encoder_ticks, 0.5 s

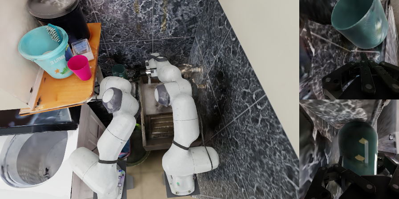R joints 2 61 7 -77 85 118 -135, 740 75 257, 19 93 -31, -98 20 0, 88. L joints 138 -69 -114 -106 -126 102 -17, 732 247 257, 58 -52 -63, -79 -20 -58, 1. Camera -83 -37 1313, 47 -3 -88, -9 -100 -1
2073,2738,2125,1178,3016,3394,511,88,3615,1260,747,843,609,3211,1853,1

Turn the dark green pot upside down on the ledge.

2090,2774,2127,1227,3014,3406,529,88,3644,1222,741,936,592,3230,1831,0
